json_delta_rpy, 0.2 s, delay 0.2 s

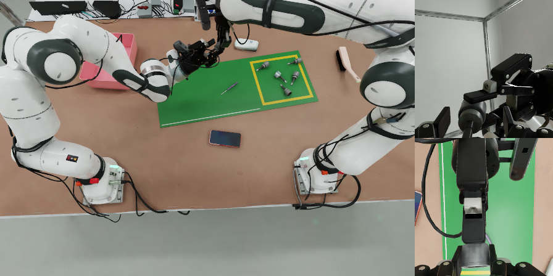R 426 -60 372, 0 5 -100, 99 16 1, 33. L 424 -46 366, 14 -83 54, -9 54 84, 64. Camera -174 26 1018, 31 -2 -95, -4 -100 1

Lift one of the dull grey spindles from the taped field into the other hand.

{"right": {"rotation": {"roll": -0.2, "pitch": -0.1, "yaw": -0.1}, "grip": 0.00}, "left": {"grip": 0.27}}
